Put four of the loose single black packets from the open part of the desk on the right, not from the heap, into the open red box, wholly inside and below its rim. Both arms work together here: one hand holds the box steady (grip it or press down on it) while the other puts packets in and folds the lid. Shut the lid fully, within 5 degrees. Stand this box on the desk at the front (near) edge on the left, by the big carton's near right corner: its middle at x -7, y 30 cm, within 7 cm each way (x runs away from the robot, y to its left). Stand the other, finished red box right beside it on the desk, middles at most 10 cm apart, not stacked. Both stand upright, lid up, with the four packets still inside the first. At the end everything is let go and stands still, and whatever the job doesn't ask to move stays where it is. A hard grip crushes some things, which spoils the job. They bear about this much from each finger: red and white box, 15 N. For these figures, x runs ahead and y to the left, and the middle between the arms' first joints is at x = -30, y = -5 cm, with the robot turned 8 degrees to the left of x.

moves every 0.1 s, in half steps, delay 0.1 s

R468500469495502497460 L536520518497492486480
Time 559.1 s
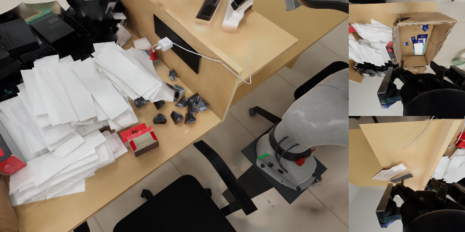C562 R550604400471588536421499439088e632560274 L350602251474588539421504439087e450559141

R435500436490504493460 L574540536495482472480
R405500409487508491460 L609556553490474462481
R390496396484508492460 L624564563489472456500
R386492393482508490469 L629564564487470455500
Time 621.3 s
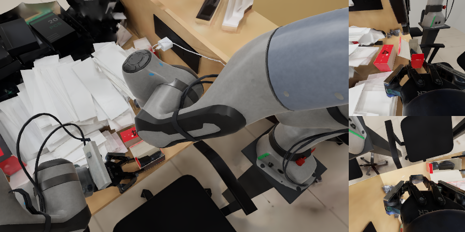C562 R499676329522597494410518461042e573541293 L473691308575550542549500413043e412551239

R442484436466470475490
R426488452473474479490
R431500470482478483490
R440516481491482484490
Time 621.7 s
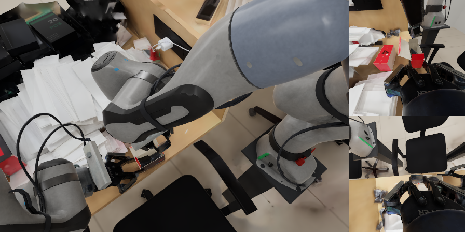C562 R492672317534591478418518446042e563542301 L473691308575550542549500413043e412551239

R455534491502486487490
R463544497505490489490
R475538505507492493490
R485528511506494495490
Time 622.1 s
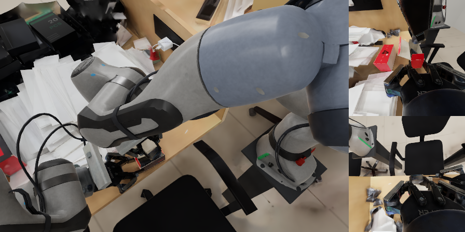C562 R485674312539589476421518441042e554548297 L473691308575550542549500413043e412551239

R491516513505496496490
R494508513
R495504511
R495504511
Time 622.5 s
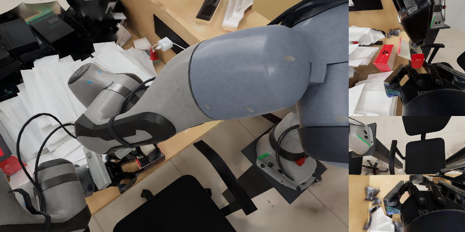C562 R484676312540589478422520441042e552550294 L473691308575550542549500413043e412551239

R495506511
R496508509
R498508506
R499506502
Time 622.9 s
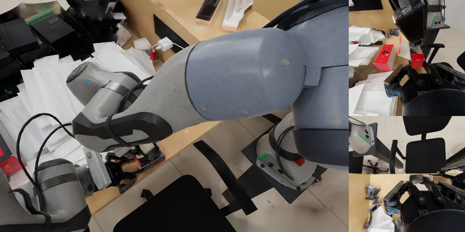C562 R484676314541589478423521440042e551551294 L473691308575550542549500413043e412551239

hold
hold
R501496498
R501496498
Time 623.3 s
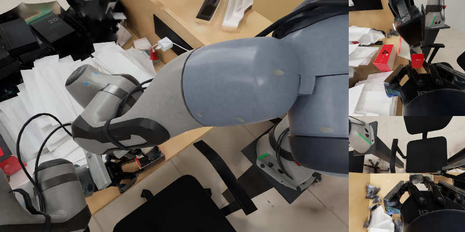C562 R484677314541589480423522440042e550552293 L473691308575550542549500413043e412551239

R501496498
R501496498
R501496498
R501496498
R501496498
R503502499
R504510501
R503518502
R505524503
R507532505
R507538507
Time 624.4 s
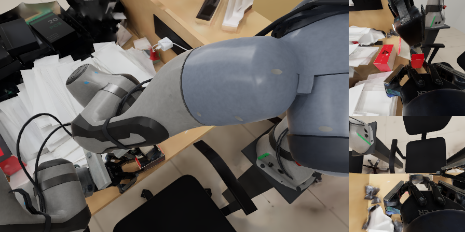C562 R484678314541588478423521440042e550552293 L473691308575550542549500413043e412551239

R508542510
R507544512
R505538511
R503530509
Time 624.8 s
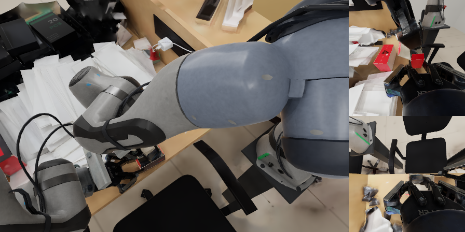C562 R484681314542588477423521440042e548554292 L473691308575550542549500413043e412551239

R503524509
R502520508
R503516507
R502510504
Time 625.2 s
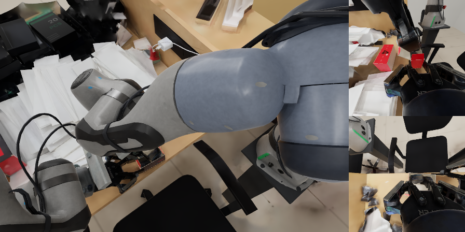C562 R484683314541588478423521440042e547555292 L473691308575550542549500413043e412551239

R502506501
hold
hold
hold
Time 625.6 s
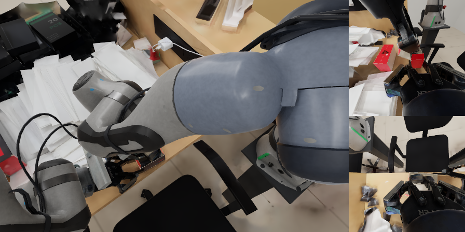C562 R485684315541589479423522440042e547555291 L473691308575550542549500413043e412551239

hold
R500498500500498500514
R500498500500498500508
R500498500500500500508
hold
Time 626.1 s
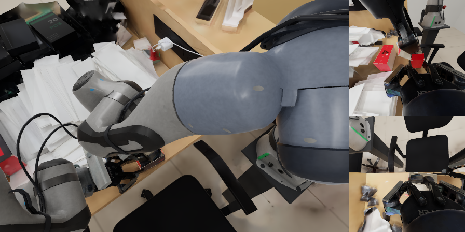C562 R485684315541589479423521440049e547555291 L473691308575550542549500413043e412551239

hold
hold
hold
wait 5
R517464507498484496515
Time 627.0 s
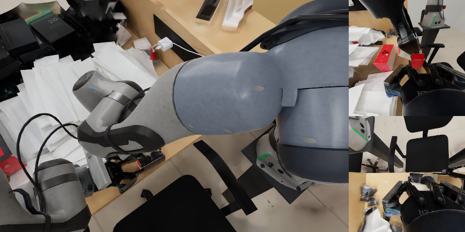C562 R485684315541589479423521440050e547555291 L473691308575550542549500413043e412551239

R536428515495468494515
R573426535491448492515
R603436548488436489500
R615460573486436488500
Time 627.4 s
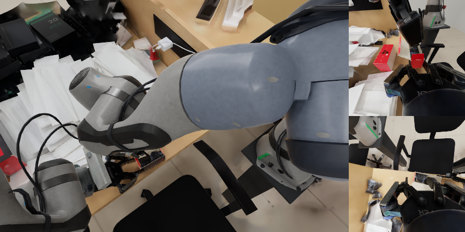C562 R489678319546588486435523428065e550552292 L473691308575550542549500413043e412551239

R618482593485440487500e542458538
R598496615486448488500e520476531
R576506634488452492500
R558510642493456493500
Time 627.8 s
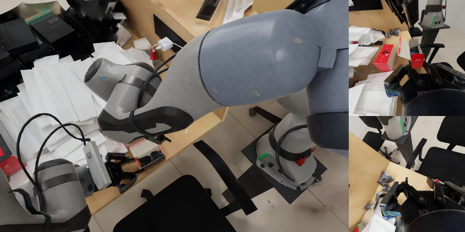C562 R504675333554584494459520411065e555547297 L473691308575550542549500413043e412551239

R551512646493458493500
R544516631496462492500
R539520616497466493500
R537532588500474493500
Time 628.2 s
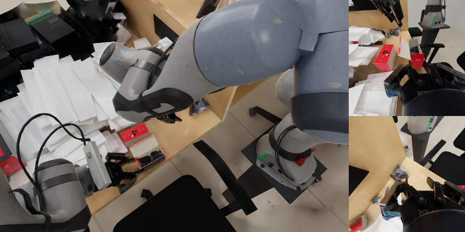C562 R511677353556583500477516404065e553547301 L473691308575550542549500413043e412551239

R536544564503480492500e464530485
R533548540505486493500e464532478
R530550528505488493500
R520538516505492493500
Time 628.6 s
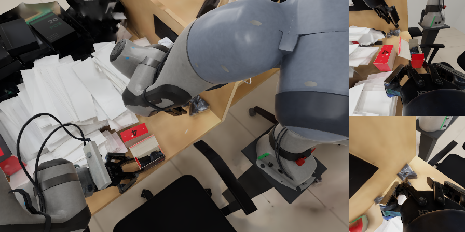C562 R515681362556583503484515402065e549549301 L473691308575550542549500413043e412551239

R512526511502494497500
R506516509
R503510507
R504508505
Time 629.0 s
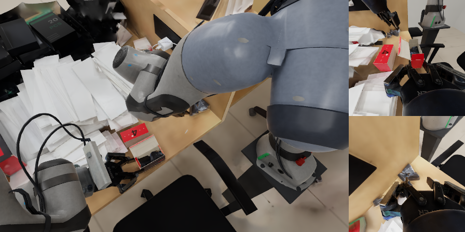C562 R517684363558582506487517402065e547551299 L473691308575550542549500413043e412551239

R504508505
R504508505
R502508504
R501506503
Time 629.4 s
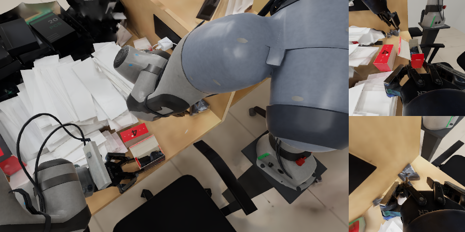C562 R517685363557582506487516402065e547551299 L473691308575550542549500413043e412551239

hold
hold
hold
hold
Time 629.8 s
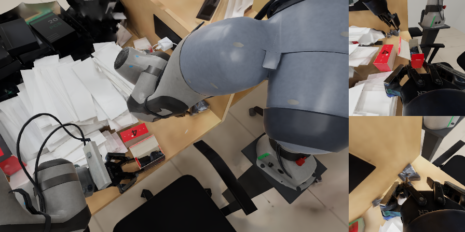C562 R517686363558581506488516402065e546552299 L473691308575550542549500413043e412551239

R498498499
R498496499
R498496499
R498496499
R498496499
R502512504500500500491
R508528510500498500491
R512536511500498500491
R521538512
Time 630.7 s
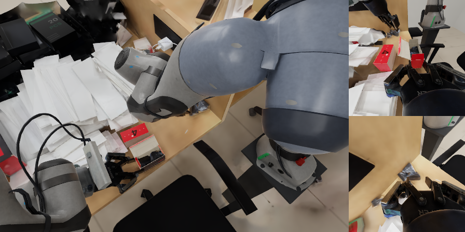C562 R517687364557582506488516402057e546553299 L473691308575550542549500413043e412551239

R525536510
R525534505
R524532504
R525530502
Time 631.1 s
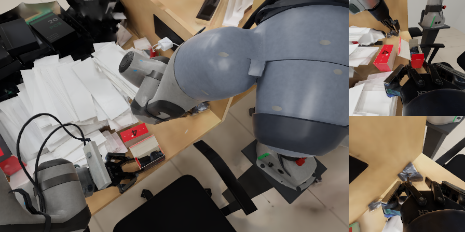C562 R519692365557582507488516402056e543555299 L473691308575550542549500413043e412551239

R521522502
R516514501
R510508500
R507506500
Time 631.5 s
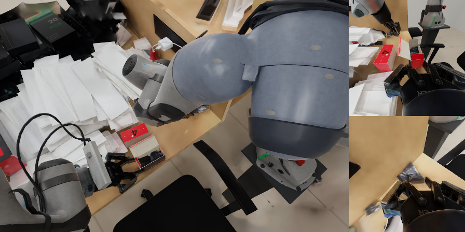C562 R521694365558581507488517402056e542556298 L473691308575550542549500413043e412551239

R506506499
R506506499
R506506499
R506504499
R503502499
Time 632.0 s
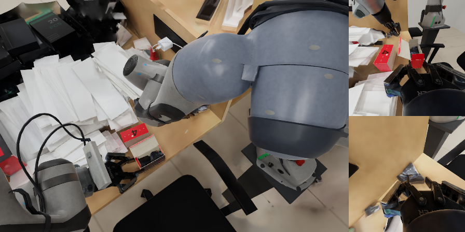C562 R522694365558581507489517402056e542556299 L473691308575550542549500413043e412551239

R503502499
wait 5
R498502499
hold
hold
R499500502500500500460
R499500502500500500460
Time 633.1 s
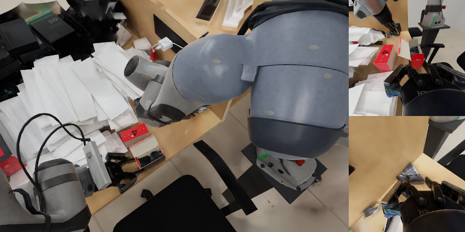C562 R522695365558582507489516402056e542556299 L473691308575550542549500413043e412551239

R499500502500500500460
R499500502501500498460
R499500502501500498460
R499500502501500498460
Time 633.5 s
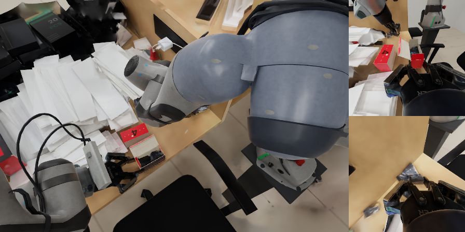C562 R522695365557582507488516402043e542556299 L473691308575550542549500413043e412551239

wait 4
R485458494500506507490
R472418488501512516490
R461404459501526530490
R458404423498536542490
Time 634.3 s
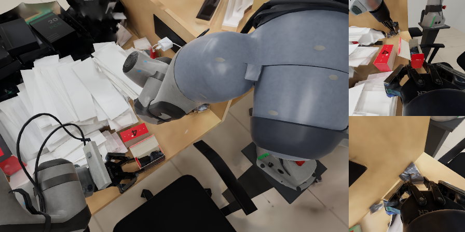C562 R519691367555583508485519403043e545554298 L473691308575550542549500413043e412551239

R468428386493540549490
R496464393488532538490e640410564
R508490389486530534490e623432550
R516508412488524525490
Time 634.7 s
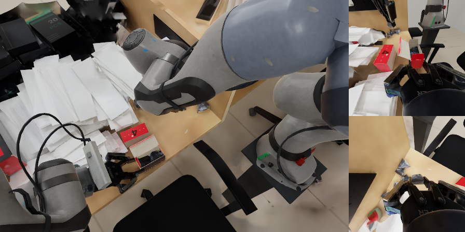C562 R510677358535594503466516407043e563543299 L473691308575550542549500413043e412551239

R504506406490530532490
R493500393493536539490
R488494386497542544490
R492488388503544546490
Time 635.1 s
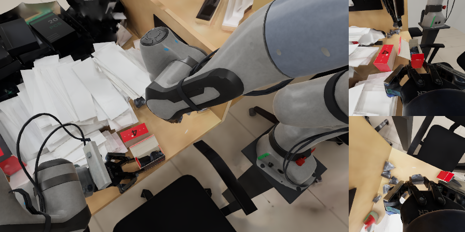C562 R505676344514599492450500413043e576539297 L473691308575550542549500413043e412551239

R493488401508546544490
R493490411511548544490
R476500421510546538490
R460510424506542533490
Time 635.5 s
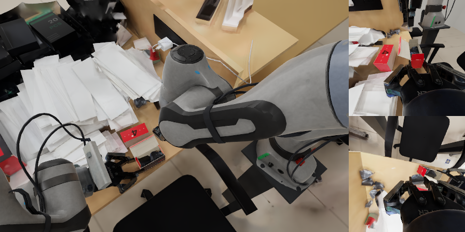C562 R496672326484598493435484426043e590541286 L473691308575550542549500413043e412551239

R449524433502536526490
R441534441496530519490
R446538448490524515490
R449538453483520510490
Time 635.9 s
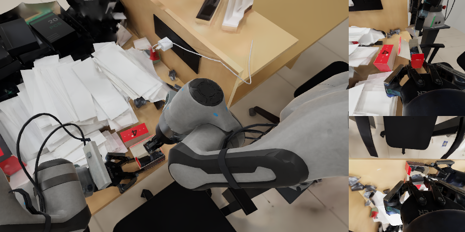C562 R486671316465594505428476435043e593543282 L473691308575550542549500413043e412551239

R461538461481516504490
R469536467481510499490
R482526473482508498490
R495516479487504498490
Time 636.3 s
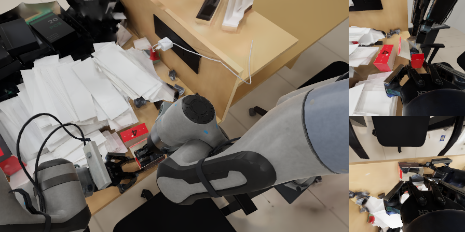C562 R479676312462592505425472440043e582542286 L473691308575550542549500413043e412551239

R502508482488502499490
R508504484491500499490
R511504483491500499490
R510504485491500499490
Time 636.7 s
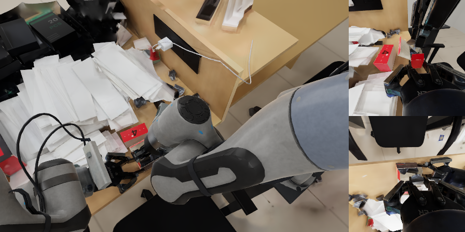C562 R477677312462592504424471442043e579542288 L473691308575550542549500413043e412551239

R510504485491500499490
R511504488494500498490
R511506495
R510506500
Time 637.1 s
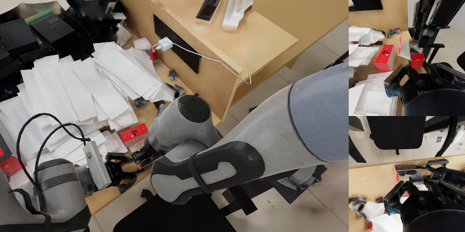C562 R477677310461592501424469443043e578541291 L473691308575550542549500413043e412551239

R507504505
R504502505
R501500506
R499500504
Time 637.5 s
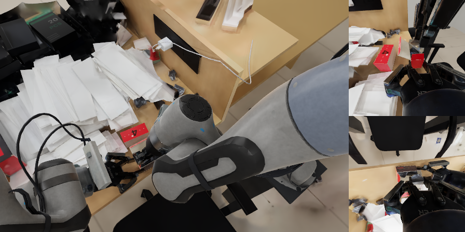C562 R479677310462593500424469443043e578540292 L473691308575550542549500413043e412551239

hold
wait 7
R499508502
R498516499
R497522498
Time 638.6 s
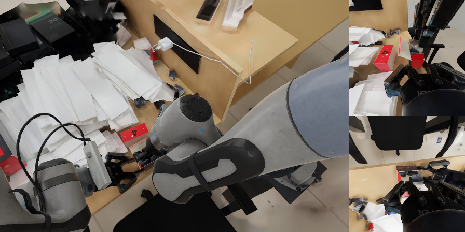C562 R479678310462593501424470442043e578540292 L473691308575550542549500413043e412551239

R494524498
R486520495
R482520495
R480520491496504502490
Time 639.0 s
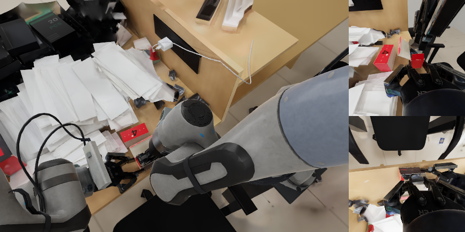C562 R481682310463593502424471441043e575542289 L473691308575550542549500413043e412551239

R481522489496504502490
R479516488496504502490
R481508489495502504490
R482502488493502503490
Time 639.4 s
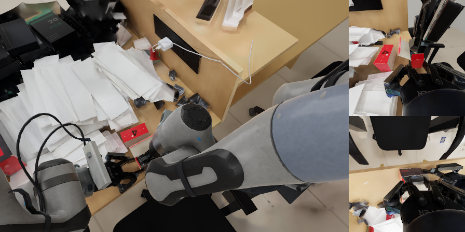C562 R481685311463593503424472442043e573544285 L473691308575550542549500413043e412551239

R482500488493502503490
R481498485493502503490
R481498485493502503490
R483498489493502503490
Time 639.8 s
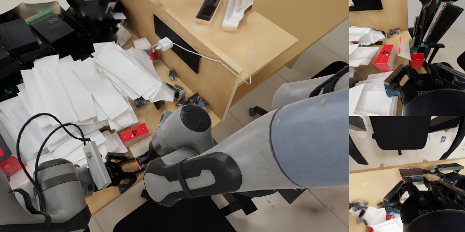C562 R480685310463593503424472442043e573545284 L473691308575550542549500413043e412551239

R490500493
R496500499
hold
hold
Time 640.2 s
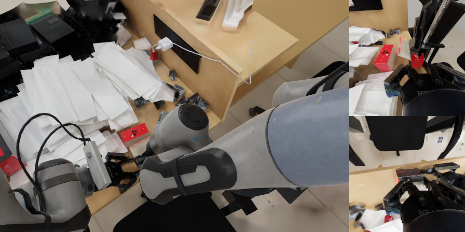C562 R478685309462593501423469444043e572545284 L473691308575550542549500413043e412551239

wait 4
R503502499
R504504498
R504504498
R502502497
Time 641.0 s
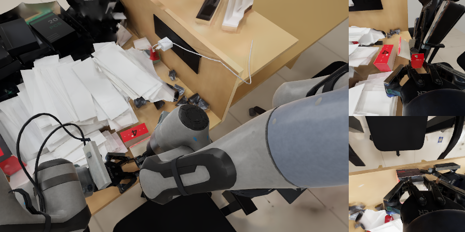C562 R478685309462593501423469444043e572545284 L473691308575550542549500413043e412551239

R501502498
hold
R501500498500500500514
R501500498500500500508
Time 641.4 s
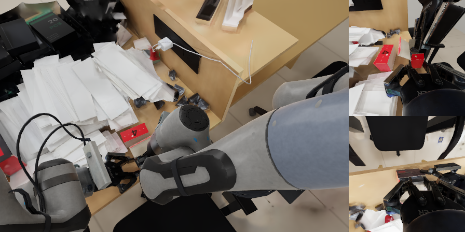C562 R478685309462593501423469443043e572546284 L473691308575550542549500413043e412551239

R499500497500500500508
hold
hold
hold
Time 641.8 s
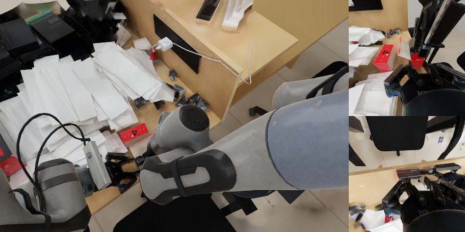C562 R478686309462593501423469443051e572546284 L473691308575550542549500413043e412551239

hold
hold
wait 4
R501474503499500497460
R502460504499500494460
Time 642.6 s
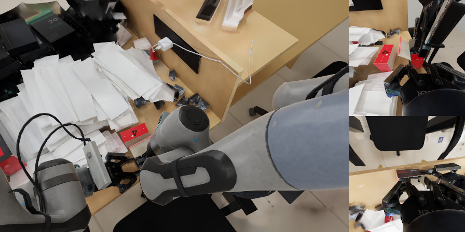C562 R478685309462593501424470443050e573545284 L473691308575550542549500413043e412551239

R509422508498502489460
R521418522493504471467e590478503
R532422534489506452482e571496481
R521442568491508446490e514506483
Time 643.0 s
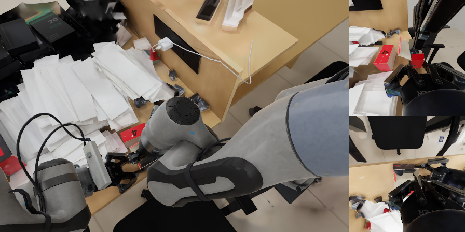C562 R475676309468595501422474443005e578543285 L473691308575550542549500413043e412551239

R500454607499510448500
R479478619504508459500
R474500616504506466500
R481528589502504475500
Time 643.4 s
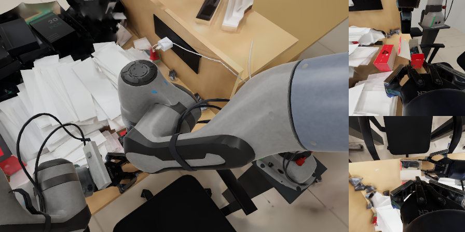C562 R474669320490599498416491446001e576544284 L473691308575550542549500413043e412551239

R489544563502504482500
R498556535503500488500
R504560522504498491500
R505554518503496495500
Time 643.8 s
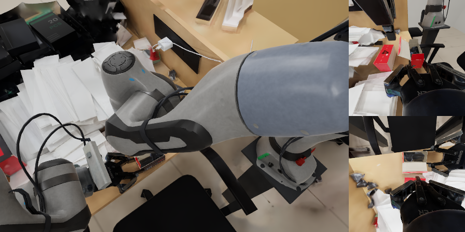C562 R472675327499600498414498448001e565547286 L473691308575550542549500413043e412551239

R499546519
R495528521
R495514518
R497504512
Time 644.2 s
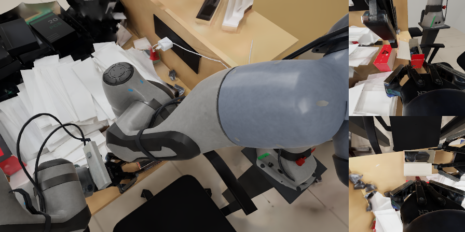C562 R473682328501600499415501448001e560550285 L473691308575550542549500413043e412551239

R493500510
R492498512
R492496512
R494496513
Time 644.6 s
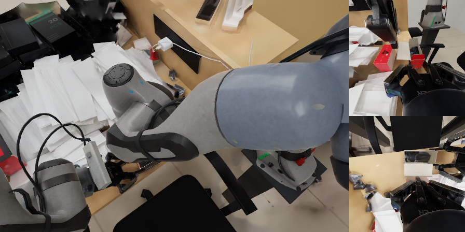C562 R473682328501600499415501447001e560550285 L473691308575550542549500413043e412551239

R494498508
R496498502
hold
R499498494
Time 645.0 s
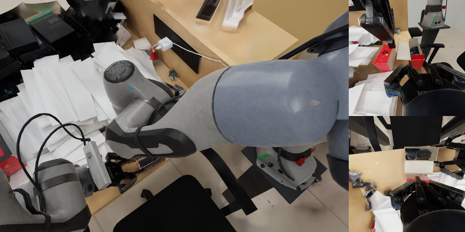C562 R472682330500600500415500447001e559550285 L473691308575550542549500413043e412551239

R501498496
R502498497
hold
hold
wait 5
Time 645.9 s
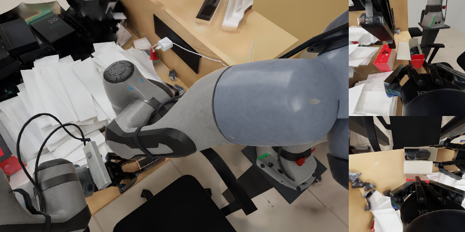C562 R472682330500600499415499447001e559550286 L473691308575550542549500413043e412551239

hold
R503502502
R503502502
R503502502
R507502500483504489500 L502500497500502500500
R510502500466508479500 L505500493500506500500
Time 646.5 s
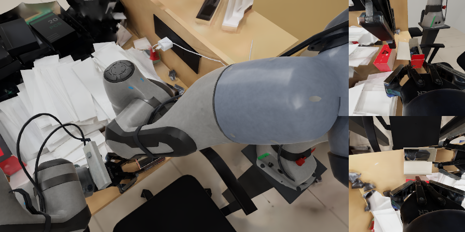C562 R472682329500600498415499447001e559550287 L473691308575550542549500413043e412551239

R508500498456508475500 L507500490500508500500
R496492499454508476500 L507500486500510500500
R488488497461506483500 L508500488498510499500
R487490491469504486500 L508500488498508499500
